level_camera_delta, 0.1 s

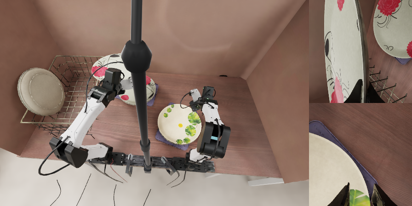R 282 829 531, -10 83 55, 91 -14 38, 21. L -181 629 551, -1 56 83, 17 82 -55, 3. Camera 964, 2 84 54, 100 -2 0

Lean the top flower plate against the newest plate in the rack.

R533536470498499493499 L462493502499466496497
